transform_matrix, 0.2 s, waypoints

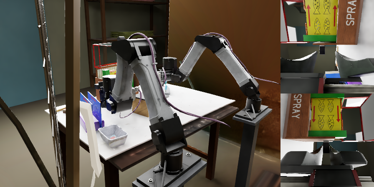R 553 -90 121, 55 83 -3, 5 1 100, 22. L 514 166 106, 79 -61 -5, -7 -1 -100, 68. Camera -345 777 427, 68 -67 -31, -71 -71 -1
right matrix: -0.834 0.051 0.550 0.553 0.551 0.007 0.834 -0.090 0.039 0.999 -0.034 0.121; gripper: 0.022
left matrix: -0.607 -0.072 0.791 0.514 -0.793 -0.008 -0.609 0.166 0.050 -0.997 -0.053 0.106; gripper: 0.068

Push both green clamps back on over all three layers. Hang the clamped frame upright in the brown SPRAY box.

right matrix: -0.828 0.053 0.558 0.553 0.559 0.007 0.829 -0.092 0.041 0.999 -0.036 0.120; gripper: 0.007
left matrix: -0.608 -0.050 0.793 0.497 -0.793 -0.012 -0.609 0.166 0.040 -0.999 -0.032 0.122
